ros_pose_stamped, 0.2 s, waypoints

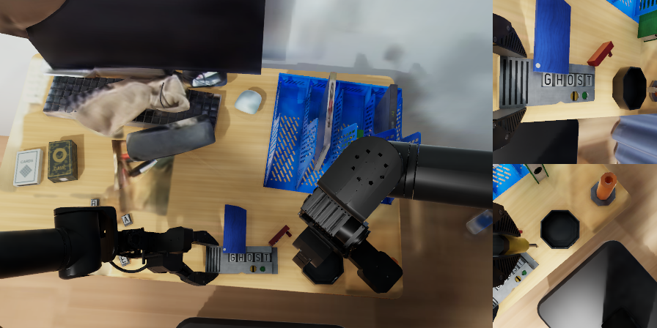R 284 -54 207, 0 0 -100, -76 66 0, 22. L 279 148 18, 5 -64 -76, -100 -7 0, 64. Camera 148 61 1071, 34 2 -94, 6 -100 0
right_pose: {position: {x: 0.2838, y: -0.0539, z: 0.2068}, orientation: {x: 0.415, y: -0.910, z: -0.001, w: 0.002}}
right_gripper: {position: 0.0220}
left_pose: {position: {x: 0.2787, y: 0.1482, z: 0.0176}, orientation: {x: 0.686, y: -0.641, z: 0.252, w: 0.233}}
left_gripper: {position: 0.0641}

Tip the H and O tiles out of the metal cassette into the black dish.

right_pose: {position: {x: 0.2842, y: -0.0545, z: 0.2076}, orientation: {x: 0.414, y: -0.910, z: -0.001, w: 0.001}}
right_gripper: {position: 0.0000}
left_pose: {position: {x: 0.2782, y: 0.1424, z: 0.0260}, orientation: {x: 0.687, y: -0.642, z: 0.251, w: 0.233}}
left_gripper: {position: 0.0229}
